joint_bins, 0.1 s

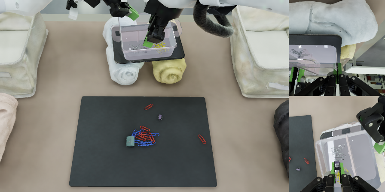R joints 15 19 17 -100 11 128 -59, 567 -16 138, 3 34 -94, 100 -7 0, 12. L joints -14 30 -8 -87 -43 129 -94, 670 28 136, 5 -63 -77, 99 12 -4, 3. Camera 1 0 701, 57 -1 -82, 0 -100 1

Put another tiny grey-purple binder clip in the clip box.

128 128 128 129 127 127 129 0 128 128 128 128 128 128 128 0
